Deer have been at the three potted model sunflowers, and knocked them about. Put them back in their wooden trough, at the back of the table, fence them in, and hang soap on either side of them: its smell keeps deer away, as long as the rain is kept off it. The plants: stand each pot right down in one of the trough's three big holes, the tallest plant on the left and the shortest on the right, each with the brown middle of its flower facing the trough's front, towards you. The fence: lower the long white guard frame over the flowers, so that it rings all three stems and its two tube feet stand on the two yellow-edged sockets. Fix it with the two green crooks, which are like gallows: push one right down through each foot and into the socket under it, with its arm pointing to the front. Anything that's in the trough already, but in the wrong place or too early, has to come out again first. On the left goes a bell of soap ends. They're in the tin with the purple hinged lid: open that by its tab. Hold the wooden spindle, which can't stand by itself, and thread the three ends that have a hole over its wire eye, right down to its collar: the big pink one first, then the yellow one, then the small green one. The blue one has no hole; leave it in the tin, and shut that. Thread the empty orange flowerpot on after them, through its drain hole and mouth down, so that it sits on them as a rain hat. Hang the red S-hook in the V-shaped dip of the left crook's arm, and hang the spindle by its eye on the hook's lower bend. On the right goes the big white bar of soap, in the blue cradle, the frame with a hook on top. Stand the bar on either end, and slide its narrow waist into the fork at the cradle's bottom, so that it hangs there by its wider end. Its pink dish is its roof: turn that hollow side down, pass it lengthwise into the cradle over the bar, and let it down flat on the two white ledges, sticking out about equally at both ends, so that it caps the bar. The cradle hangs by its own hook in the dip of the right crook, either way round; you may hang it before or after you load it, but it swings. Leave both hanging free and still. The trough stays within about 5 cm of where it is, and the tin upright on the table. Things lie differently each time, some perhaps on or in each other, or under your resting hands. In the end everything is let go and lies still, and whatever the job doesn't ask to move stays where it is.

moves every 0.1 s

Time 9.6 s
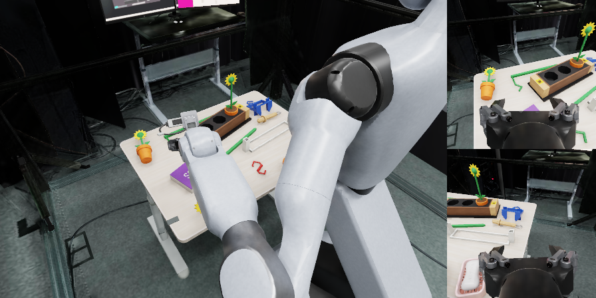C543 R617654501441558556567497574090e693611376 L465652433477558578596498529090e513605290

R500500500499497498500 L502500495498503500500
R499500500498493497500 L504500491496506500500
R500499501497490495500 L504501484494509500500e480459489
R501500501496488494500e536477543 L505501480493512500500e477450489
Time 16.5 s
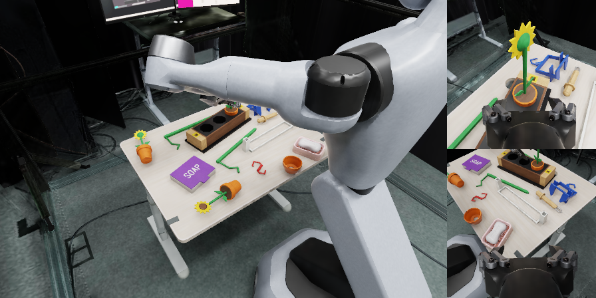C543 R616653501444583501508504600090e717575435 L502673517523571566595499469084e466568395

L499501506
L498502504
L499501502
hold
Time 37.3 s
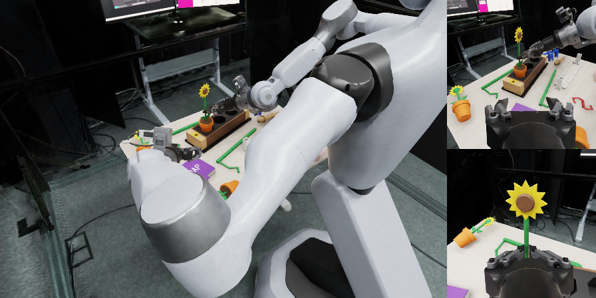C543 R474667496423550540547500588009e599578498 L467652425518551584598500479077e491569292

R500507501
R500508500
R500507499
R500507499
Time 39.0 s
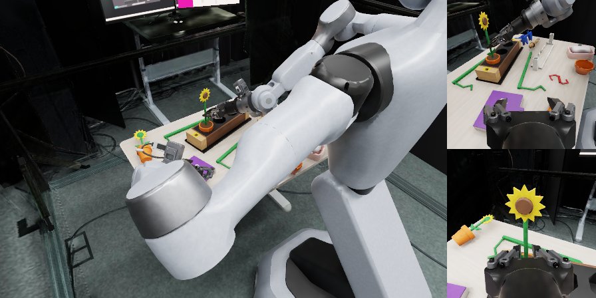C543 R475670496423549541547500588023e598578497 L480668416534559573590502456082e485567297

R514493492e505488504 L522526486495512501500
R521490492e511484507 L521526485495512501500
R528487494500498500500 L522526484495512501500
R528487495 L520524486496511501500
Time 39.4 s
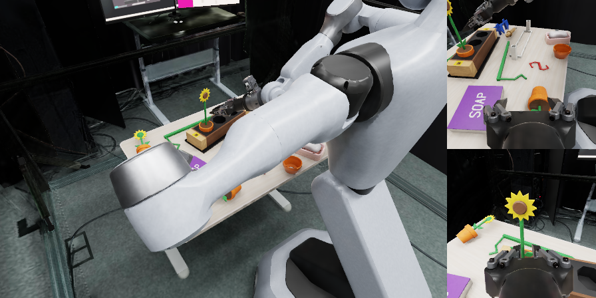C543 R482666494423549540546501589023e603573500 L488677411544563564582501443082e479565303

R529489501501497501500 L516519489497509500500
R530489507501496503500 L512516491497507500500
R535492513501497502500 L511515492497506501500
R521495506 L508509495498504500500
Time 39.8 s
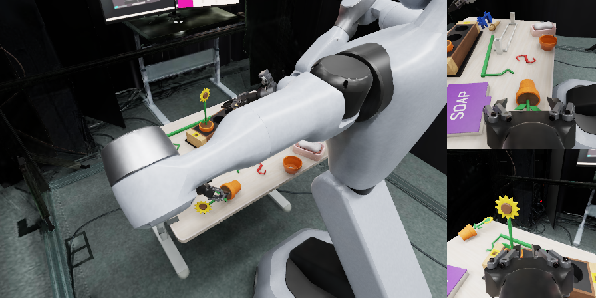C543 R494661498419546538543500590023e615567504 L494683407550566556575499434082e474564309

R520495506500498502500 L503503498
R527492508500496503500
R536494516501497502500
R521495507
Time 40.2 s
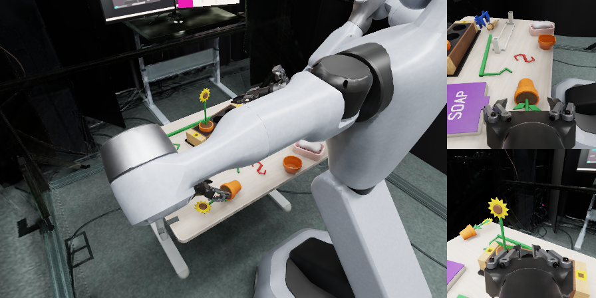C543 R505658502416542535539501592023e628563505 L494684406551566555574498433082e474564310

R521496505500498501500
R527493506500496501500
R536495514501497501500
R522496506
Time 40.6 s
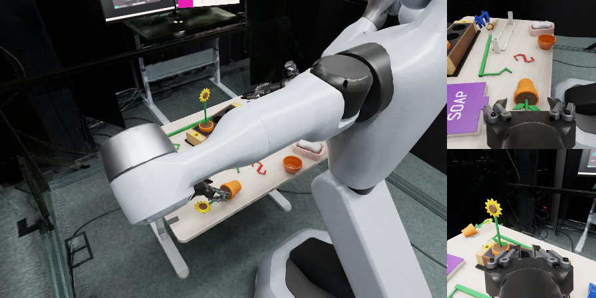C543 R514655505414540531535501594023e639560505 L494684406551566555574498433082e474564310

R523498505500499500500e530500497
R528494504500497501500e540499494
R536496511500497501500
R522498505
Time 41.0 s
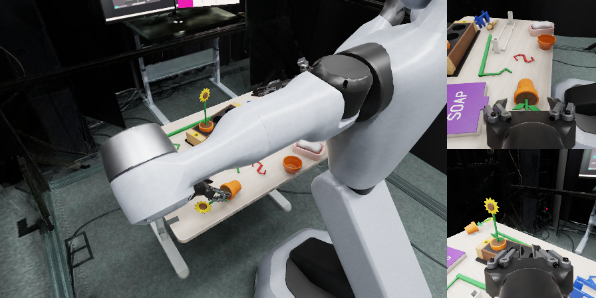C543 R525653508412538528531501595023e653559503 L494684406551566555574498433082e474564310

R523498506501499500500
R529495504501497500500
R537497509500497500500
R522498504e528500489
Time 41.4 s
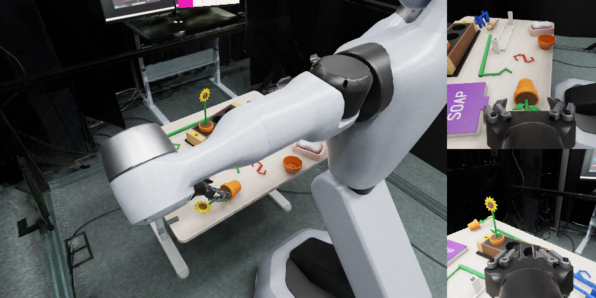C543 R538652511411538525527500596023e666557498 L494684406551566555574498433082e474564310

R522499505501499499500e528502488
R529497505501497500500
R536497508500497500500
R523499506
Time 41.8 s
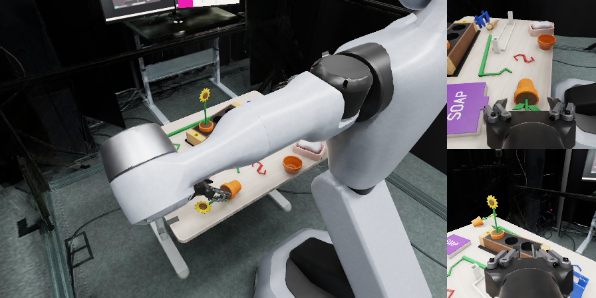C543 R548650513410537522523499597023e679557491 L494684406551566555574498433082e474564310

R523499506501499499500
R530499504501497499500
R538500508500497499500
R523500506
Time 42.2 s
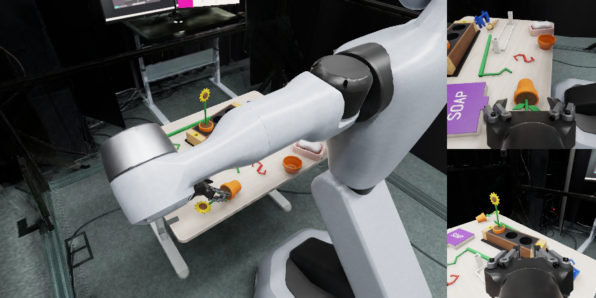C543 R560650514409538518519499598023e690557483 L494684406551566555574498433082e474564310

R523500507501499499500
R530500503501497499500
R539502508500498498500
R523501505
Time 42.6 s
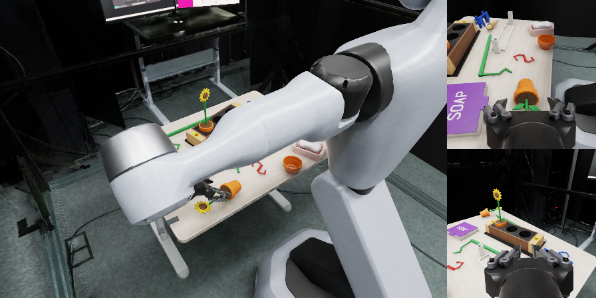C543 R571649516409539514515498599023e700560473 L494684406551566555574498433082e474564310

R522501505500500499500
R530502500499497498500
R538504504499498498500
R523500505
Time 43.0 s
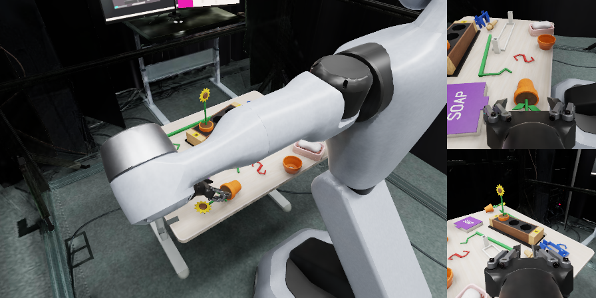C543 R583650516410541511511499599023e707566462 L494684406551566555574498433082e474564310

R522502504500499498500
R525502500500497498500
R526503504499499498500
R521503502
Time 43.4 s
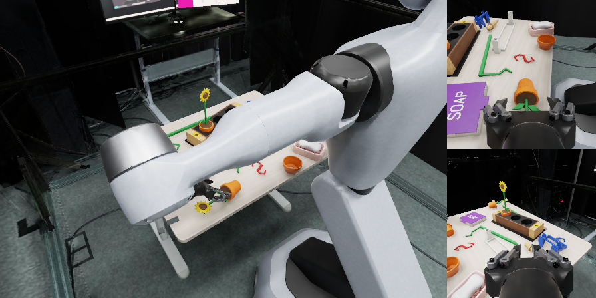C543 R592651516410543507508499600023e711570455 L494684406551566555574498433082e474564310

R515502501500499499500
R513503500
R511502501500499499500
R511503500
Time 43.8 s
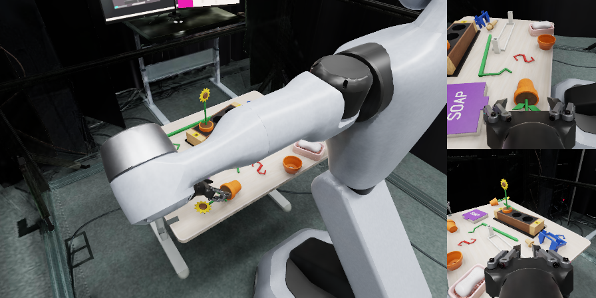C543 R597651516410544506506499600023e712572452 L494684406551566555574498433082e474564310

R509502500
R508502500499500499500
R507502500
R507502500
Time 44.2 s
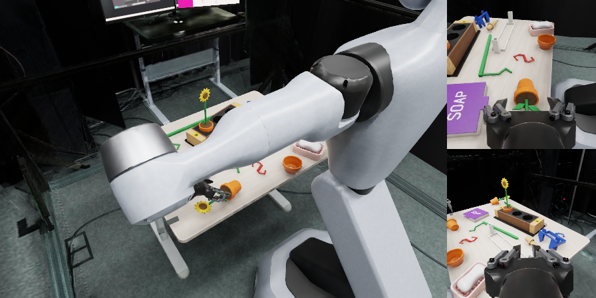C543 R599651516411545505506500600023e713572451 L494684406551566555574498433082e474564310

R508503499500499499500
R505502500
R502502501
hold
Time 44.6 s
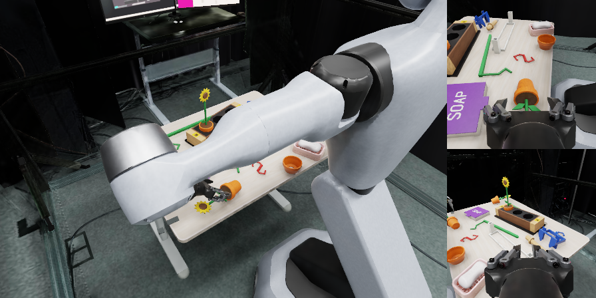C543 R601652516411545504505499600023e713573450 L494684406551566555574498433082e473564311

R501502499
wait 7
L504511505
L507520508
L506518503
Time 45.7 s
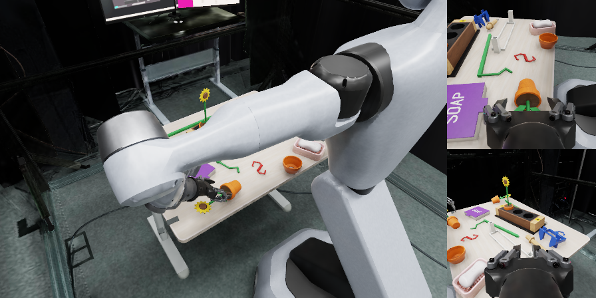C543 R601652516411545504505500600023e713573450 L496688409551566555574498433082e469564318

L505515501
L504514505
L505512505
L503510503
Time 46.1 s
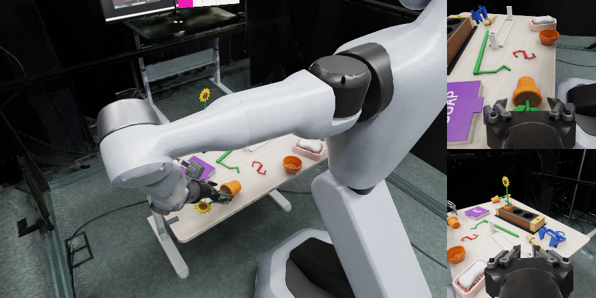C543 R601652516411545504505500600023e713573450 L498693411552566555574498433082e466564325

L502507501
L502505501
L502505503
L502505504
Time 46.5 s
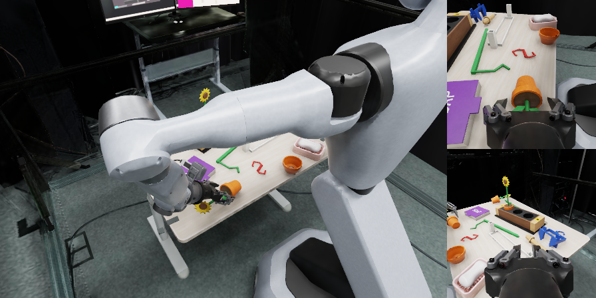C543 R601652516411545504505500600023e713573450 L500696412552566554574498433082e464565329

L503506504
L502505503e495498514
L501502502e497497510
L498500501
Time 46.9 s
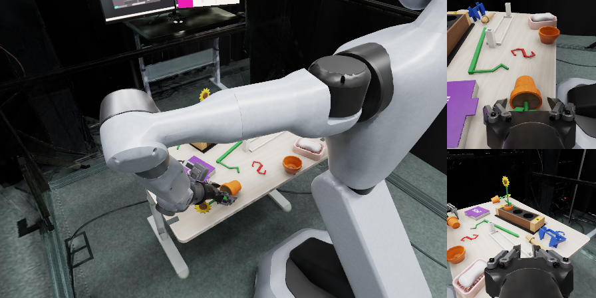C543 R601652516411545504505500600023e713573450 L501697412552566554574497433082e463565333

L497500501
L498500501
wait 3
L499500501500499501460
L499500501500500501460
